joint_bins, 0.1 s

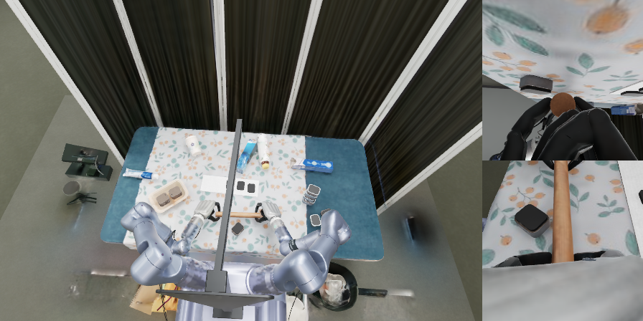R joints 45 -93 -1 -107 -40 72 -20, 322 -89 55, -6 76 -64, 100 3 -5, 25, tips -11 96 117, -25 118 139, -30 80 93, -38 85 71, -52 85 59. L joints -47 -99 2 -108 36 83 28, 313 91 52, -1 -82 -58, 100 3 -6, 24, tips 19 94 114, 42 118 135, 34 78 80, 43 82 63, 56 84 49. Camera -140 -34 1329, 52 3 -86, 7 -100 1

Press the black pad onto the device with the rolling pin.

122 125 123 124 122 135 125 0 128 128 128 128 128 128 128 128 128 128 128 128 128 128 128 132 123 133 125 133 136 131 0 128 128 128 128 128 128 128 128 128 128 128 128 128 128 128
